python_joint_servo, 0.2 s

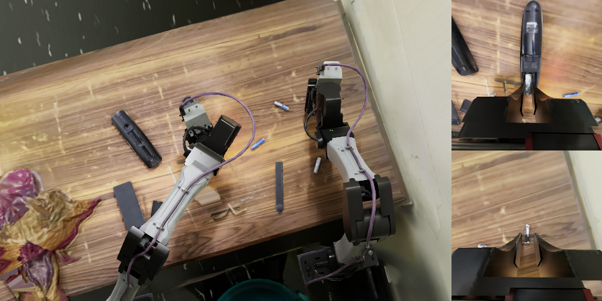R joints -6 108 57 10 7 6, 460 -372 24, 73 -19 -65, -25 -97 0, 28. L joints -46 137 120 -55 -23 -54, 390 -36 44, 48 7 -87, 20 -98 3, 13. Camera 187 -36 1438, 13 -3 -99, -25 -97 0
right.servo_j([-0.100, 1.892, 0.999, 0.178, 0.119, 0.101])
right.gripper.move(0.028)
left.servo_j([-0.801, 2.392, 2.091, -0.956, -0.406, -0.949])
left.gripper.move(0.013)

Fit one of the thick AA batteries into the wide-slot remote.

right.servo_j([-0.098, 1.907, 1.003, 0.182, 0.120, 0.102])
right.gripper.move(0.027)
left.servo_j([-0.805, 2.401, 2.084, -0.953, -0.410, -0.952])
left.gripper.move(0.000)
